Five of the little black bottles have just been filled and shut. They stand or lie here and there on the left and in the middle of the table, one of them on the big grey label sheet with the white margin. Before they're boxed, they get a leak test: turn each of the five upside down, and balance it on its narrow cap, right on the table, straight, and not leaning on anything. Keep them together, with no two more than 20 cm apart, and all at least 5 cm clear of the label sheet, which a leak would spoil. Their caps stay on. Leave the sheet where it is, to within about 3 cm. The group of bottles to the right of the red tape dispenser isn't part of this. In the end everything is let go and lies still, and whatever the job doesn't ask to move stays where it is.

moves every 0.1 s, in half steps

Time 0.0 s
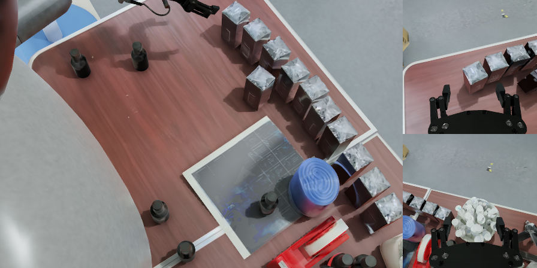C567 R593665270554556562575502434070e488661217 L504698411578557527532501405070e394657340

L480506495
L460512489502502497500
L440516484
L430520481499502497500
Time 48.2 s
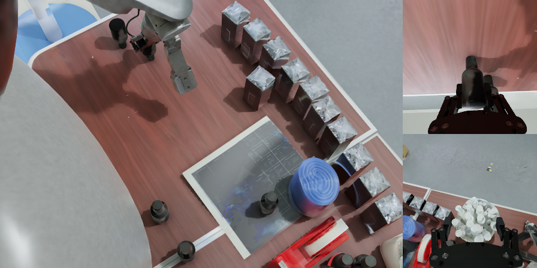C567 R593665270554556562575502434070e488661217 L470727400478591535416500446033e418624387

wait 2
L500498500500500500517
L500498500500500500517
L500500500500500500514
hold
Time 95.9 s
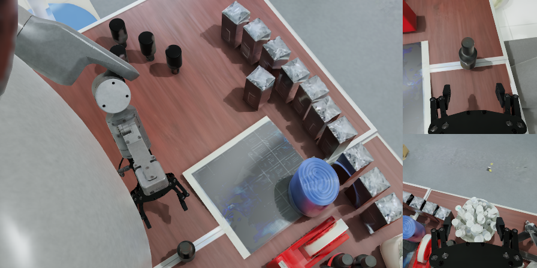C567 R593665270554556562575502434070e488661217 L484725301535564432411501455069e398640371

L503506486471492486500
L503508490473492487500
L506506490471492486500
L505508491471492486500
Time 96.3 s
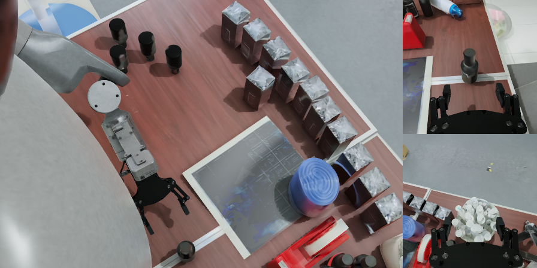C567 R593665270554556562575502434070e488661217 L485725298546543422413501450069e398644367

L505510491474492485500
L505510491479494488500
L506508490482496492500
L506504494490496494500
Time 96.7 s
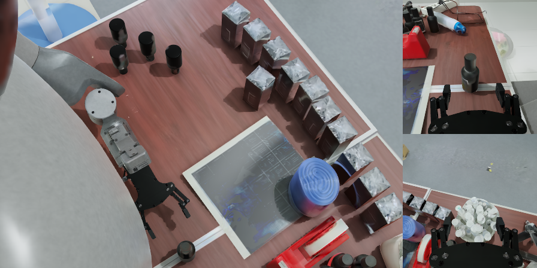C567 R593665270554556562575502434070e488661217 L486726296551527418415500447069e401649362

L504504498
hold
hold
hold
L512512486
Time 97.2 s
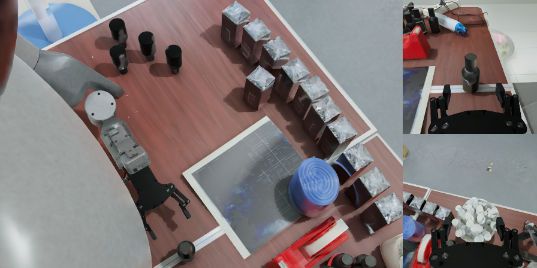C567 R593665270554556562575502434070e488661217 L486727296552526419416500446069e402650360

L520524472
L526524462
L524522463
L517512475
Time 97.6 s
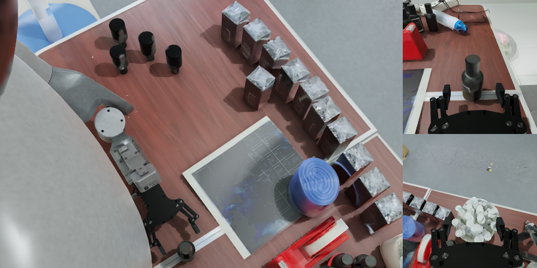C567 R593665270554556562575502434070e488661217 L491731290552526419416500446069e407654356

L513508482500502500487
L512510484500502500487
L509508484500500500491
L504506489
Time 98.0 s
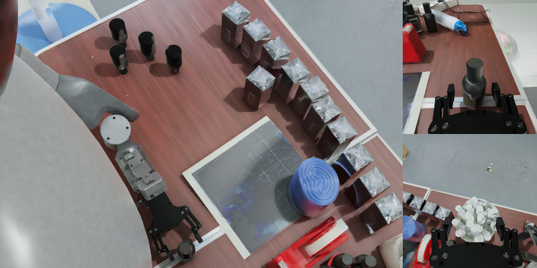C567 R593665270554556562575502434070e488661217 L493733287552526419416501446057e409656353

L501504494500500500460
L500502496499500502460
L499502497499502502460
L498500499500502500468
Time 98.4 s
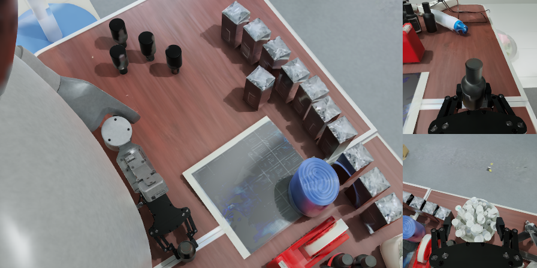C567 R593665270554556562575502434070e488661217 L493733286552526419416500446033e410656353

L498500499502500501468
L498500499502500501468
L498480499500498500490
L498460499500494500490
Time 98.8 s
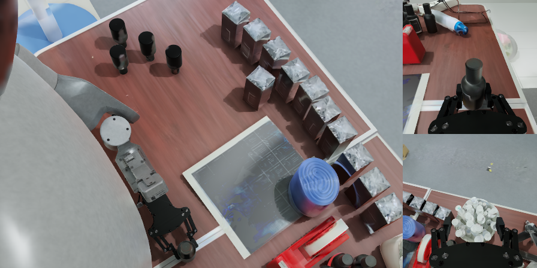C567 R593665270554556562575502434070e488661217 L493731286553527419416500445033e408655354

L499470502
L499490502
hold
hold
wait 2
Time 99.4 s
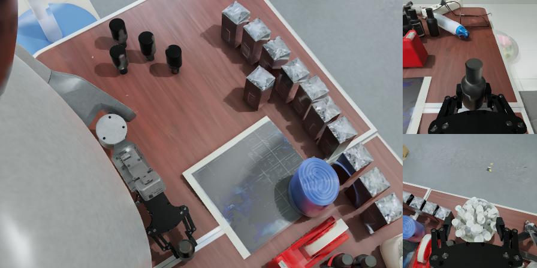C567 R593665270554556562575502434070e488661217 L493729286554527420417500444033e405654356

hold
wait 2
L494482515502484501490
L487464527505468503490
L470472536505466507490
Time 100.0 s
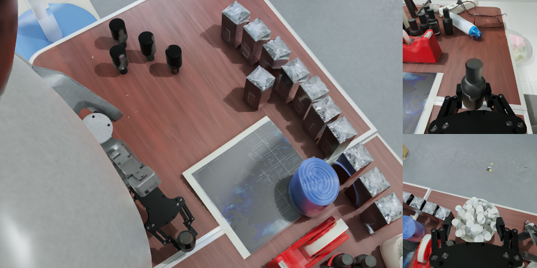C567 R593665270554556562575502434070e488661217 L493725290564529428425501434033e398651357

L464482542505466507490
L465490549507466511490
L463494545508468514490
L466494547509468517490
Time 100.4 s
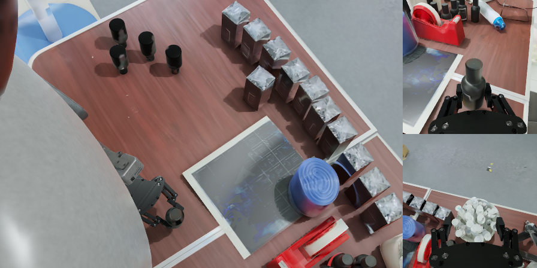C567 R593665270554556562575502434070e488661217 L487722302578539452447501415033e384642360

L464496546510470519490
L466496547509472521490
L466496547508472523490
L468496548508474526490e469466505
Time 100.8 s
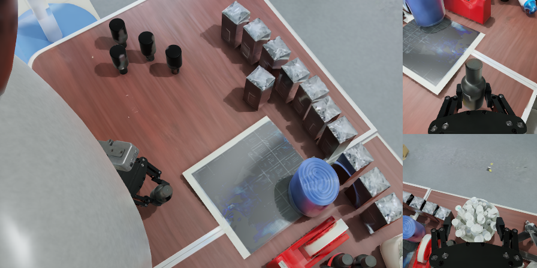C567 R593665270554556562575502434070e488661217 L480722313579556473467501406033e377634363

L467498546507478527490e474468506
L469498547506480529490
L469498549507480532490
L472496549507482532490
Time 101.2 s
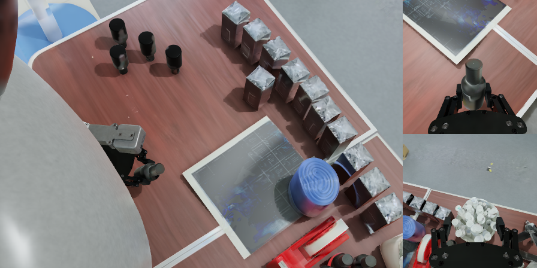C567 R593665270554556562575502434070e488661217 L474723323568572487481500402033e373629364

L473498547504486533490
L474498550504488533490
L476496553504488533490
L479498553503488534490
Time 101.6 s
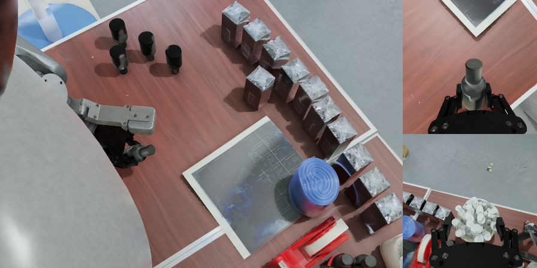C567 R593665270554556562575502434070e488661217 L467724333548588495491499400033e374626367

L480500555504490533490
L484500553503492532490
L481502554502492533490
L483506555502492533490
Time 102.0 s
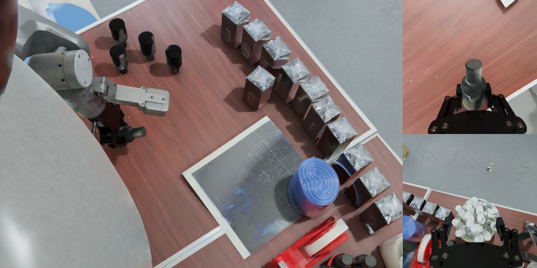C567 R593665270554556562575502434070e488661217 L459725345518598499498500400033e378630368

L483508555501492535490
L486518549501494535490
L489526547502494533490e584498559
L495536536502498536490
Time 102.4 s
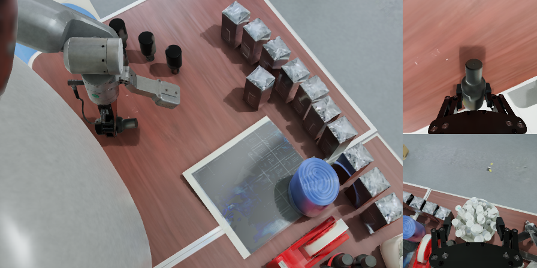C567 R593665270554556562575502434070e488661217 L453730352490599498503498400033e390634372

L507540532505500535490
L518532513503502523490
L516524512502502513490
L505518503500500507490
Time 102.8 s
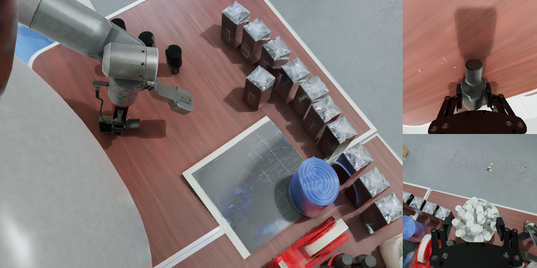C567 R593665270554556562575502434070e488661217 L454737355474597500503500400033e406636378

L503512502
L501506498500500500517e521484516
L501502498500500500517e524476523
L502498508500500500515
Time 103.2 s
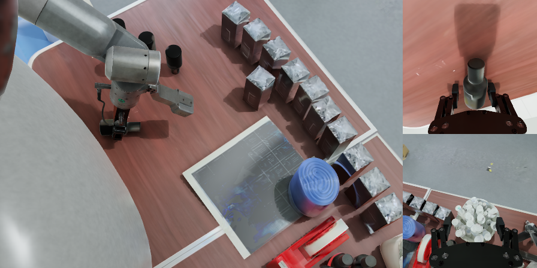C567 R593665270554556562575502434070e488661217 L454738355474597499503500400046e409633380

L502498504
L496502502501500491500
L496502500502500480500e477466519
L490500497500500472500e462452522
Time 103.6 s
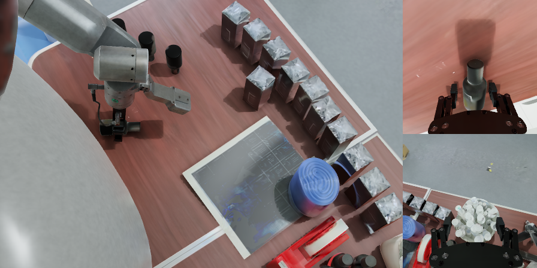C567 R593665270554556562575502434070e488661217 L455738355485599500503500400049e405629382

L493498505501502466500
L488500500501500466500
L482502495500500468500
L482502495497500468500
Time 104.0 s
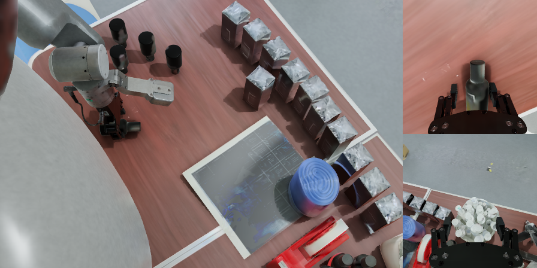C567 R593665270554556562575502434070e488661217 L456738355513599501503501400049e395621384

L481502496497500468500
L483502497500500468500
L482504495500500468500
L483504493498500467500
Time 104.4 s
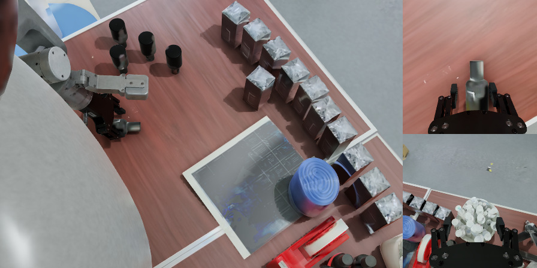C567 R593665270554556562575502434070e488661217 L456737355540592502503501400049e388616383

L481506496499500469500
L481508496499502469500
L484508496500502468500
L484508496500500468500
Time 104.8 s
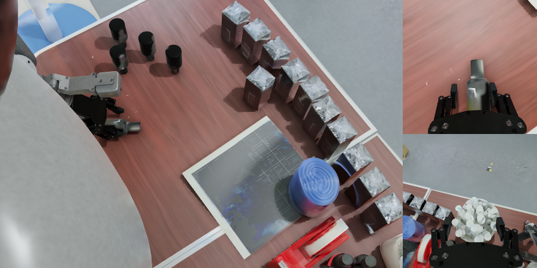C567 R593665270554556562575502434070e488661217 L456737356563578502503501400049e385617381

L486508492500500468500
L488508493500502468500
L488508493500502468500
L489510496500500468500
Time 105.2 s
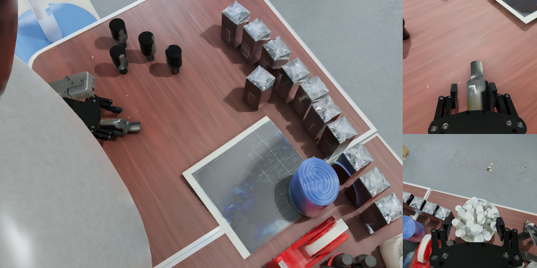C567 R593665270554556562575502434070e488661217 L455736356581558503503501400049e385625377

L491510492500502468500
L493508492500502472500e494552458
L496508495500500477500e493546457
L493508496500500488460
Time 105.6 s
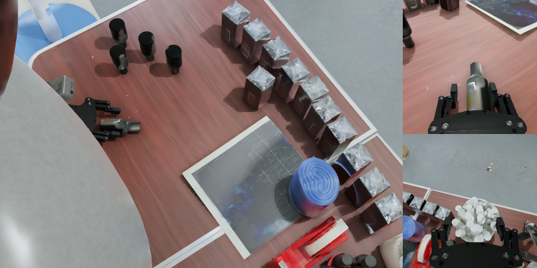C567 R593665270554556562575502434070e488661217 L454736356591541503503500400049e385634370

L495506493500502500460
L499500497500502500464
L500500500500500500468
L501500498500500500468
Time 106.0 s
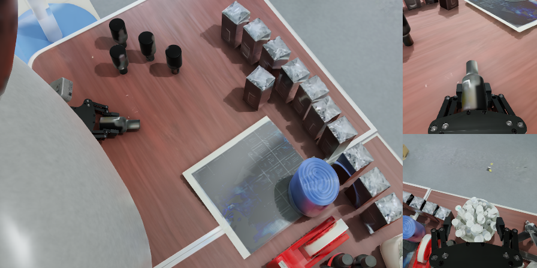C567 R593665270554556562575502434070e488661217 L454737355591541503503500400033e385634369

L502500497500502500468
L501480498499504502490
L501458498500504504490
L498468503
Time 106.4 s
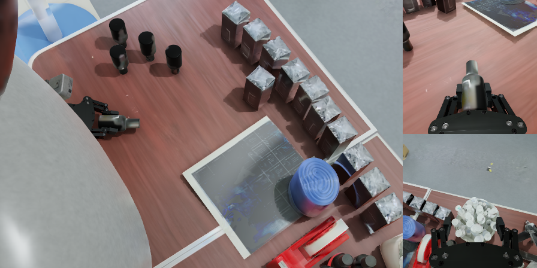C567 R593665270554556562575502434070e488661217 L454734355590543501501500400033e383630372

L499490502
L500500500
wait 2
L505478507500512512490
L512458516501524522490
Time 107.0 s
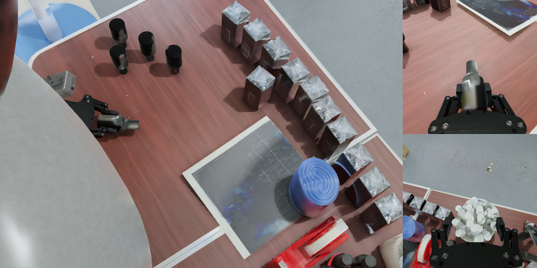C567 R593665270554556562575502434070e488661217 L454730354587549495494500400033e383624376

L520456537505526524490
L525470537504524525490
L524478535505524524490
L523482532509526521490
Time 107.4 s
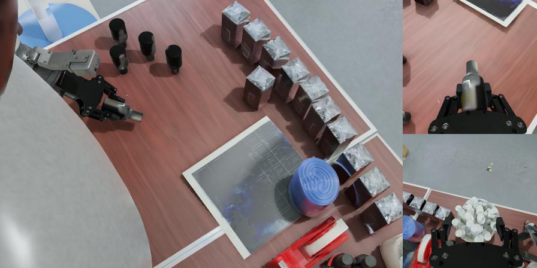C567 R593665270554556562575502434070e488661217 L457726359573566480475499403033e383610382

L521486528510526522490
L522486526510526522490
L523486525511524520490
L523488525511524520490
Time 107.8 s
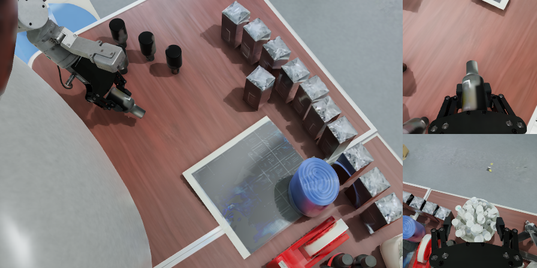C567 R593665270554556562575502434070e488661217 L459725363554579473456499410033e383604384

L520490521513526521490
L523490525514526520490
L526490519515526518490
L526492519515526518490
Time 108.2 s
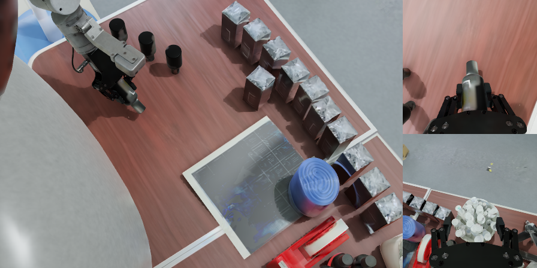C567 R593665270554556562575502434070e488661217 L461725368534590473439499421033e386605385

L525492517516526516490
L526492519519526515490
L523492516518526517490
L525492517519526515490
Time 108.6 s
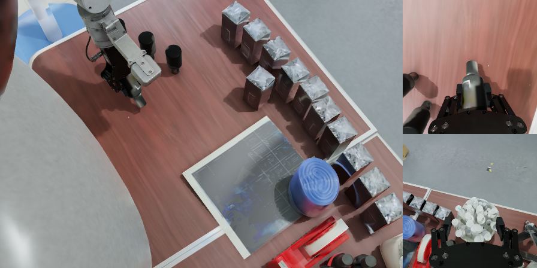C567 R593665270554556562575502434070e488661217 L463725371518596480426499432033e391609387

L523494516520526514490
L520496514520526514490
L520496514520526514490
L520498514521528512490
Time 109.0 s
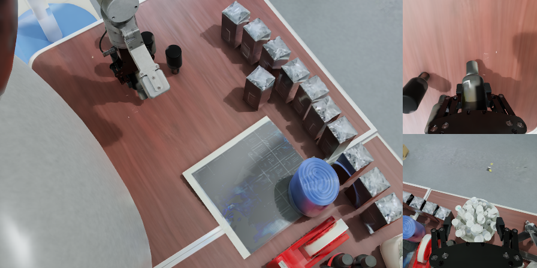C567 R593665270554556562575502434070e488661217 L466724376502600496413500450033e399614388

L518500513522528510490e534526501
L515500513524526511490e533524498
L516502509522524510490
L517502510523526508490
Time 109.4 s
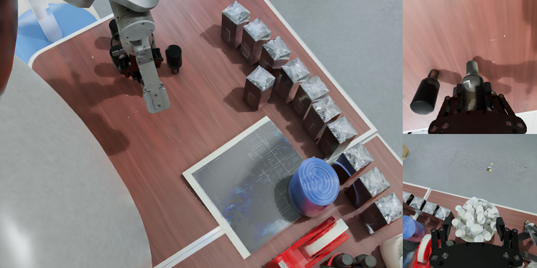C567 R593665270554556562575502434070e488661217 L469725380495599514405500468033e406618388

L515504511524526507490
L509506508524526507490
L505510503525528505490
L505512499525528505490
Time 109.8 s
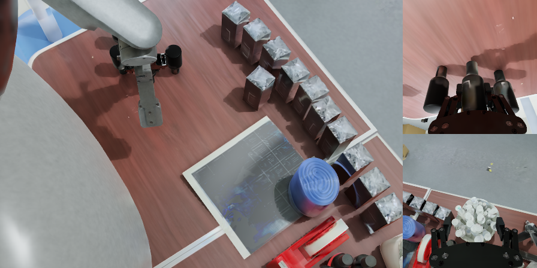C567 R593665270554556562575502434070e488661217 L471726382496594535401500488033e413621388

L499514495517518503490
L500516496511512501490
L498516499506506501490e524498502
L498516496e521496503
